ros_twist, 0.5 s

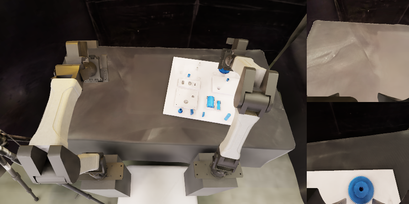R 509 -373 54, 70 -19 -69, -25 -97 1, 48. L 333 248 212, 72 0 -69, 0 -100 0, 73. Camera -145 14 821, 51 0 -86, -1 -100 -1

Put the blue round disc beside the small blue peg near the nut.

right_twist: {linear: {x: -0.001, y: 0.000, z: 0.000}, angular: {x: 0.00, y: 0.01, z: 0.00}}
right_gripper: {position: 0.048}
left_twist: {linear: {x: 0.000, y: 0.000, z: 0.000}, angular: {x: 0.00, y: 0.00, z: 0.00}}
left_gripper: {position: 0.073}
